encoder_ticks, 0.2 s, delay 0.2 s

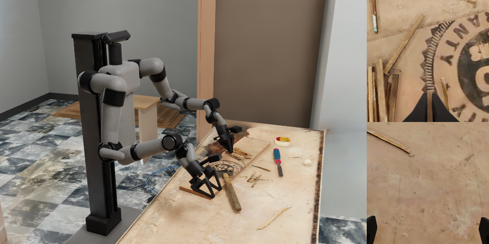R joints 3 17 4 -122 3 64 -3, 597 -286 130, 76 -13 -63, 0 -98 20, 89. L joints -5 40 -12 -120 33 69 -5, 528 200 74, 47 -21 -86, -43 -90 -2, 4. Torso joints 468. Base. Camera 929 -1435 835, -35 87 -34, 93 37 0
2083,2244,2097,666,2084,2777,2019,89,1994,2506,1915,684,2423,2834,1997,4,468,0,0,2048

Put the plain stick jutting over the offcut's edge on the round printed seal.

2083,2244,2097,666,2084,2777,2019,89,2047,2256,1941,689,2417,2932,2243,0,468,0,0,2048
